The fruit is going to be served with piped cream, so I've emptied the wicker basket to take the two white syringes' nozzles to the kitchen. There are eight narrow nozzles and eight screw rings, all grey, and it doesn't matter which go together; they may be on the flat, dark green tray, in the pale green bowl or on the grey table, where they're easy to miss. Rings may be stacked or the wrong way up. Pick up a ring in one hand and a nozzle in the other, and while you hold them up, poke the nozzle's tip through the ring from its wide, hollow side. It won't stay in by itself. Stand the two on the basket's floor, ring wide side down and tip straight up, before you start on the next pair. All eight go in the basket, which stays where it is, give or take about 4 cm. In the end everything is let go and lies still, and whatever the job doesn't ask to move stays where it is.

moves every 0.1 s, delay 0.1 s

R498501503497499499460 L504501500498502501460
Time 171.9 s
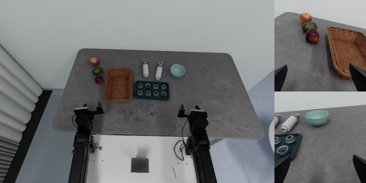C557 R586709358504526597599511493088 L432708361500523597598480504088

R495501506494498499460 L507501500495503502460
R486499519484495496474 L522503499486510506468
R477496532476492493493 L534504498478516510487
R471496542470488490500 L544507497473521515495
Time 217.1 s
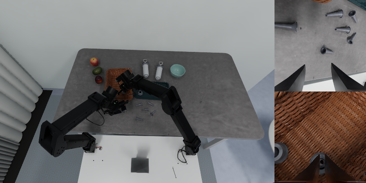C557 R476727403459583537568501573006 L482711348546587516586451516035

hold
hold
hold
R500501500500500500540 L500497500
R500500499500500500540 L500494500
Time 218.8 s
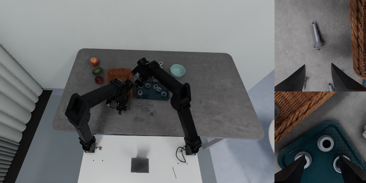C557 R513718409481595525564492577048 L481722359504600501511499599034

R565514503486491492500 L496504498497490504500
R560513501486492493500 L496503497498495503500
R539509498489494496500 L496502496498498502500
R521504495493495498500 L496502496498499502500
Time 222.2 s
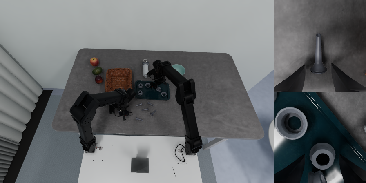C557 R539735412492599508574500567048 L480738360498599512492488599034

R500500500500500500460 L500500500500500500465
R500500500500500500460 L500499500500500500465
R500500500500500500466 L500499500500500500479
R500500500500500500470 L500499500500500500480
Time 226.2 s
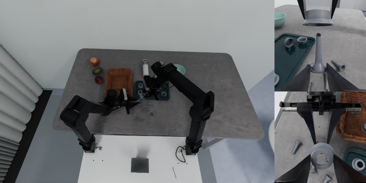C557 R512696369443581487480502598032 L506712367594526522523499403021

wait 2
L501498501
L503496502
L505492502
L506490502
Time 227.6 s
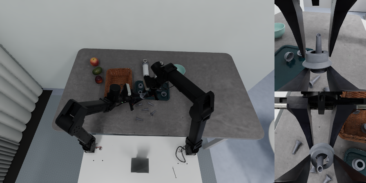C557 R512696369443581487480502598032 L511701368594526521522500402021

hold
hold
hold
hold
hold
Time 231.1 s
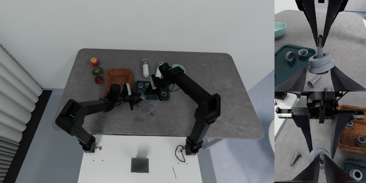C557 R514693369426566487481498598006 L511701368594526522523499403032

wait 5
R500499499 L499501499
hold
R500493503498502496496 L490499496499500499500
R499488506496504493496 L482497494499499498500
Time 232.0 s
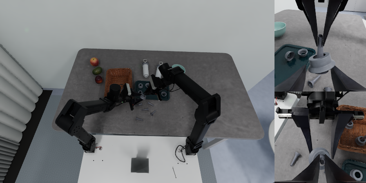C557 R513692369426566487481499598006 L511701368594526522523499403033

R482502515493514484496 L465488483492497491500
R466520521489523476496 L452480473485495484500
R452533527490532473496 L448471464478496478500
R449537532492539473496 L450466460474497475500
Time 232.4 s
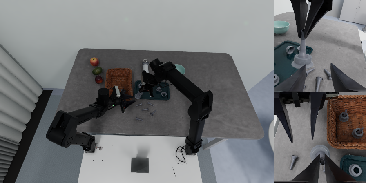C557 R504694374439579492499509600006 L495697361595517525528483405033

R448540534497543478496 L460470464476500480500
R449544534501546482496 L468476470480502485500
R458550530504541489496 L482487482487502492500
R468554526506534494496 L493494491494502497500
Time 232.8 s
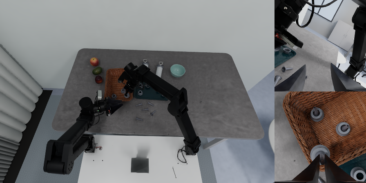C557 R483710385464592513548507588006 L480687349597501524522453415033

R483543519505521498496 L498497498
R493531515505512500496
R497515510504505501496
R499509509503503500496 L500498500
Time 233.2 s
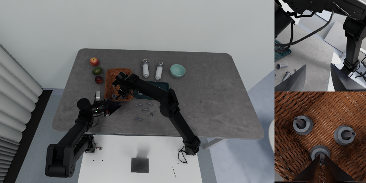C557 R477725388472593523566502575006 L479686348597501523520449417033

R500504507 L500498501
R501504505
R501503505
R501503505
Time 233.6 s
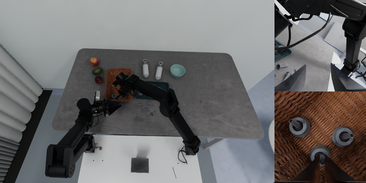C557 R477726389472593524567502574006 L479686348597501523520449416033

R501503505
R501503505
R501502504
R501502503
hold
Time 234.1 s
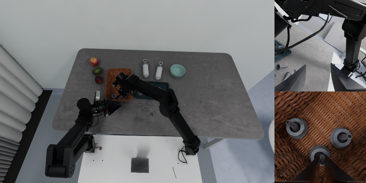C557 R477727390472593525568500573006 L479686348597501523520449416033

hold
hold
hold
R499499500500500500540 L500500499500500500515
R499499500500500500540 L500500500500500500515
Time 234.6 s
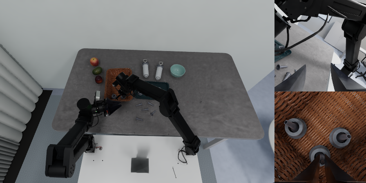C557 R477727390473593525568500573010 L479686348597500523520449416036

R500500499500500500537 L500500500500500500508
R501501499500500500518
R501501499500500500506
hold
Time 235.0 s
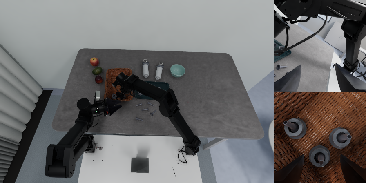C557 R477727390473593525568500573052 L479686348597500523520449416047

R499497500
R500498500
R500497500
R500497500 L500499500
R501487500 L501492501
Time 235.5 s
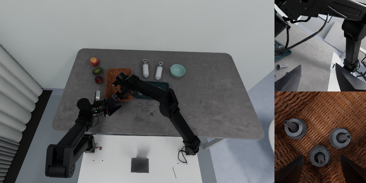C557 R477727390472593526568500573052 L479686348597500523520449416047

R503476500 L502486502
R518469507499498498500 L514490514
R534468514498496496500 L525498525
R552483523497494494500 L534512537
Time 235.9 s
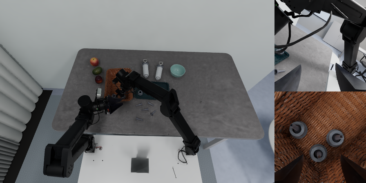C557 R479718391473593526567499574052 L483682350598501521518449416047

R563497528496493493500 L538520542502497499500
R565510529495492494500 L529517533502497499500
R564515527495491495500 L518508522504498499500
R560515527495490497500 L508501511
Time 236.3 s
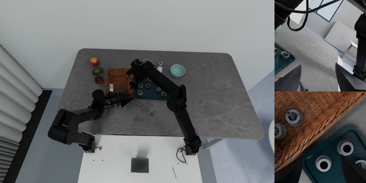C557 R504716404478595521563498577052 L496689363598501522519448417047

R556513525495490498500 L503501504
R540511517496492499500
R526510509496494500500
R507505501497495501500
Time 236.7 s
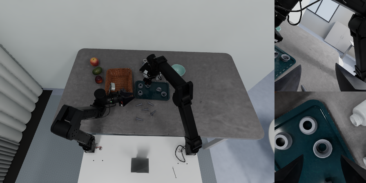C557 R524720413480597516558499582052 L497689364598501522519449416047

R501504498498497501500
R498504497498498501500
R498503497
R497502497
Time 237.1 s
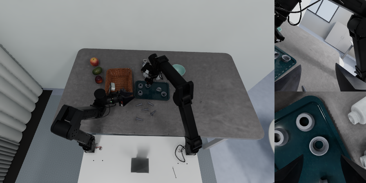C557 R526720414480597514556499583052 L497689364597500522519449416047

R497502497
R498502498
R499502498
hold
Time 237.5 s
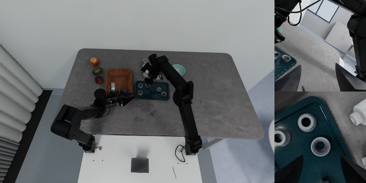C557 R525721414479597513555501583052 L497689365597500522519449416047

hold
hold
R499511500
R497521501
R495529504
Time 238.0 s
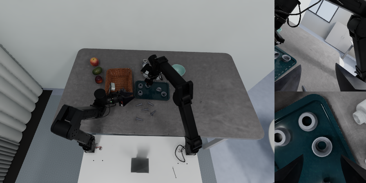C557 R525724413479597512555502584052 L497690365597500522519449416047

R494534506501500500500
R496525505
R498512504
R499502503
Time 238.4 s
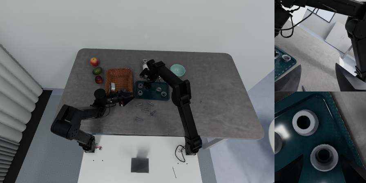C557 R524734413479597511554502584052 L497690364597500522520449416047

R500501502
hold
R500499502
R500499502
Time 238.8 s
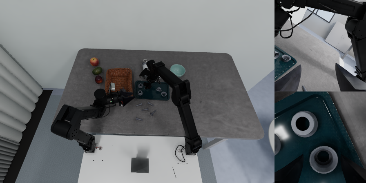C557 R524735414479597512554502584052 L497690364597500522520449416047

hold
R500499502
hold
R501499501500500499460
R501499501500500499460
R502501500500500499462
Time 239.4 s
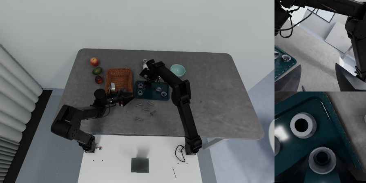C557 R523734414479597512555501584035 L497690364597500522520449416047

R502502500499500500470
R501501500499500500470
R501501500499500500470
R501499499
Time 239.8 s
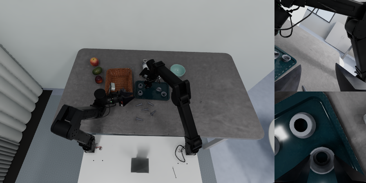C557 R524734414479597512555501584032 L497690364597500522520449416047

R501496499
R500485493499507506490
R499473488499514512490
R492464481498525523490
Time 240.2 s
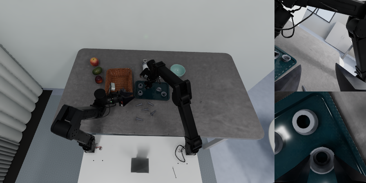C557 R524732412478597511559504581031 L497690364597500522520449416047

R487463477496533531490
R485466474491535536490
R483466475488534537490
R483465475484530538490
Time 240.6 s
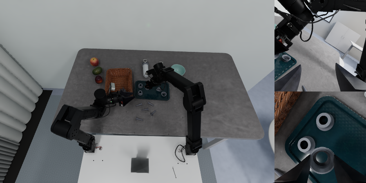C557 R521721401451585518579534551031 L497690364597500522520449416047

R484464475482526538490
R485464473479521537490
R485463473477518536490
R485463472474513534490
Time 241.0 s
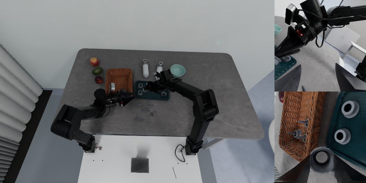C557 R516711389424562521564576512031 L497690364597500522520449416047

R486462471473509533490
R487462470471504530490
R488463469470501528490
R489466471472497523490
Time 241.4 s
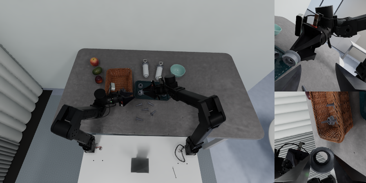C557 R511701377407534513530592474031 L497690364597500522520449416047

R490468473475495519490
R493476482484495512490
R496483489492497507490
R499490496497499503490
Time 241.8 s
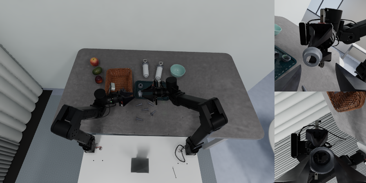C557 R508693369401516502513585449031 L497690364597500522520449416047

R500493498
R500495499
R500495499
R500495499
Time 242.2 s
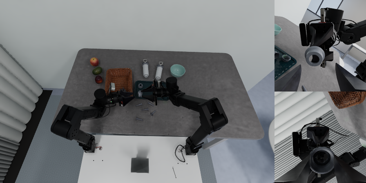C557 R508692368401515501512584447031 L497690364597500522520449416047

R500496499
R500498500
hold
hold
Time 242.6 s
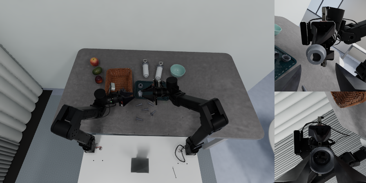C557 R508691368401514501512584448031 L497690364597500522520449416047

hold
L504501503500500499500
L509501505500500498500
L515500507500500496500
L520497508501500495500
L517496507501500497500
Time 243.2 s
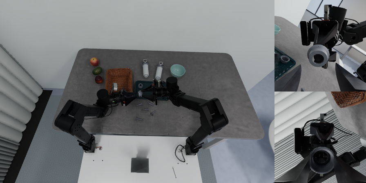C557 R508691368401514501512585448031 L502691366598498522518448416047

L513495505
L507497503
L503500502
hold
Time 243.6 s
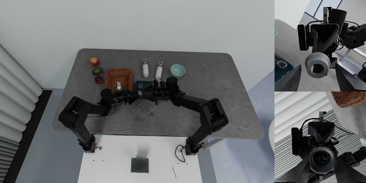C557 R508691368401514501512585448031 L506690367598496522517449416047

hold
hold
hold
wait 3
L500500500500500500460
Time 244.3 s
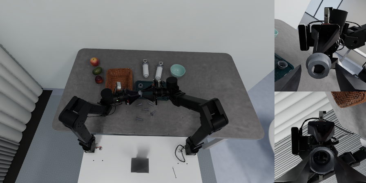C557 R508691368401514501512585448031 L506690367598496522517449416047

L500500500500500500460
L500500500500500500466
L500500500500500500469
L500500500500500500469
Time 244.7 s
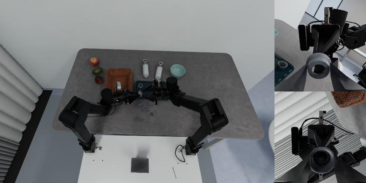C557 R508691368401514501512585448031 L506690368598496522517449416031

L500500500500500500469
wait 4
R500500500500500500518
R500500500500500500518
R500500500500500500515
hold
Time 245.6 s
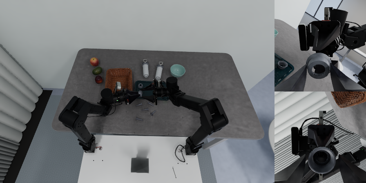C557 R508691368401514501512585448047 L506690368598496522517449416031

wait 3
R502500500
R504500501
R514503504494503497500 L493501498501499502490
R522507506488506495500 L485501496502498504490
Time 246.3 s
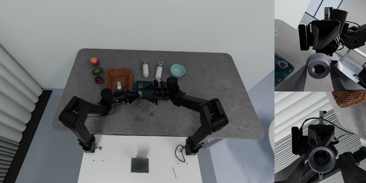C557 R509691368401515501512584448048 L506690368597497522517449416031

R521517507475513488500 L484504496506496511490
R516525506465518483500 L488507496509495519490
R511532506459523478500 L493511497512497527490
R510536506458525476500 L495513500513499532490
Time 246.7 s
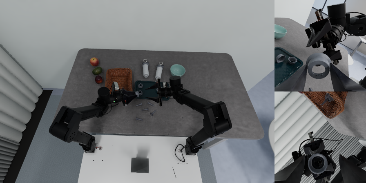C557 R516696371406531511511563423048 L501689367596509527529460413031

R510537505461527473500 L495515498513504535490
R511538504463528471500 L494515497513507537490
R512538503466529469500 L493514495513514538490
R514538502468530468500 L492513495512518539490
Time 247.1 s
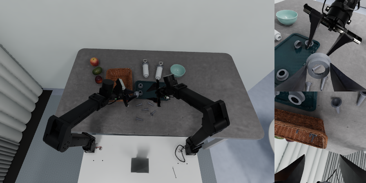C557 R518707374426565517496521402048 L500692368586542528535491407031

R516538502473530466500 L492513494510525538490
R517537500477529465500 L492512492509529537490
R517532499483524468500 L492511491506530532490
R517526498487520471500 L492509491503528527490
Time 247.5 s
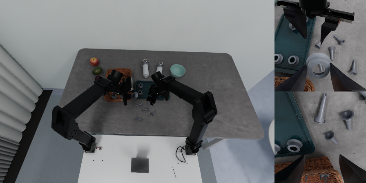C557 R520719377462592512467499406048 L499694368565575514504515401031

R514516497492513481500 L493506493500519516490
R511510494495508489500 L495504493499511508490
R509505494497504494500 L498501496499505502490
R507504495498502496500 L500500498
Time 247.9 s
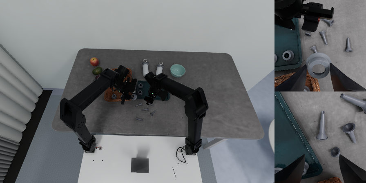C557 R522723377480598509454499411048 L497696366551586504480516403031

R506503496498502496500 L500500498
R506503496498502496500 L500499498
R506503495498502496500 L501499498
R506503495498501497500 L501499498
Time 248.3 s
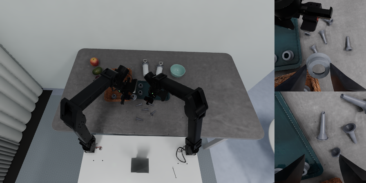C557 R522723377482598509454499411048 L497697366550586503479516404031

R505503496498501498500 L501500498
R504502497
R503502499
R502501500
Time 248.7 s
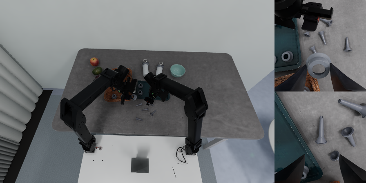C557 R523724376483598508453499412048 L497696366551586503479515404031

hold
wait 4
R498511500500500500495
R496521501500500500495
R494532503
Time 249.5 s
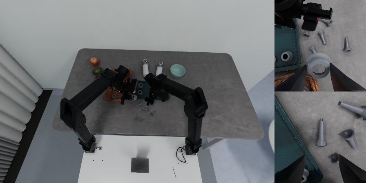C557 R524727376484599507453498412045 L497696366551586502479515403031

R492536505
R493524504
R495511503
R497502503
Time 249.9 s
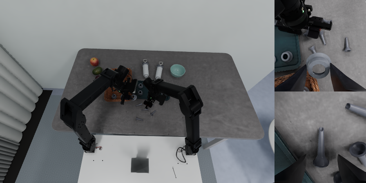C557 R522738377484599506453498412044 L497696366551586502479515403031

R498501501
hold
hold
R499500501501500500460
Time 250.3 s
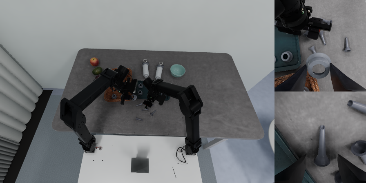C557 R522738377484598507453498412044 L497696366551586502479515403031

R498500501500500500460
R498500501500500500471
R498500501500500500481
R499500500500500500481
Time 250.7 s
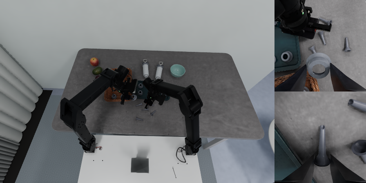C557 R522738377484598507452499412021 L497696366551586502479515403031

R499500500500500500481
R499498500
R500495500
R499486499503491502490
R498478498505483504490
R494478496510469506490
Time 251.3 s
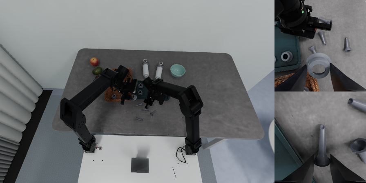C557 R521735377483598508457500410021 L497696366551586502479515403031

R492484494514458507490
R490487494519452508490
R488486497522450509490
R487486499526450508490
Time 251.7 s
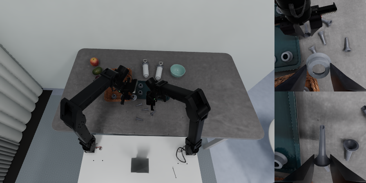C557 R519730374469594512505514401021 L497696366551586502479515403031

R487486499528450507490
R487485499531451506490
R487484499533452505490
R487484499536453504490
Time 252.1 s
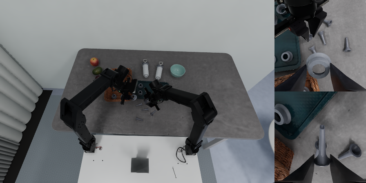C557 R516727372453587517556544430021 L497696366551586502479515404031

R487484499538454504490
R486483499540455504490
R486482499542456504490
R486481499545458503490
